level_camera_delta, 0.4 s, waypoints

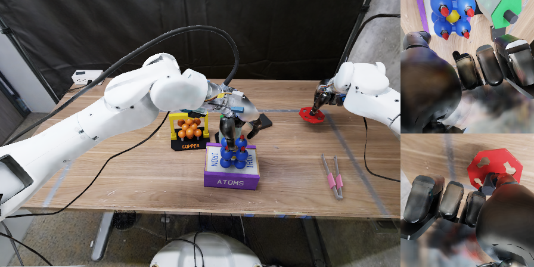R 433 529 616, 0 100 -1, -56 -1 -83, 17, tips -19 -147 238, -19 -175 239, -3 -138 146, 20 -138 142, 36 -148 131. L 106 427 371, 6 100 -2, 73 -2 69, 47, tips -33 139 231, -33 194 232, -6 148 137, 11 154 131, 27 162 117. Camera 631, -1 73 68, 100 1 0

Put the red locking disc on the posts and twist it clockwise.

R415422449502499500487t500500500i500500500m500500500 L374494513487486488503t500501500i500500500m500500500r500500500
